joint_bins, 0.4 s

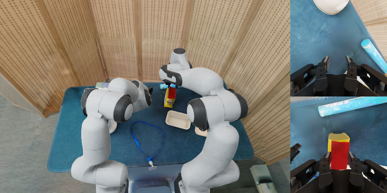R joints 6 16 4 -112 -2 127 -29, 600 -147 207, 0 -1 -100, -9 -100 1, 38. L joints -8 25 -16 -128 -38 180 -76, 595 23 97, 39 -28 -88, 65 -60 47, 37. Camera -176 32 1198, 57 1 -82, 1 -100 -1

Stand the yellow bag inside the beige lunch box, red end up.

129 127 128 129 128 127 130 255 150 109 119 117 121 114 144 255
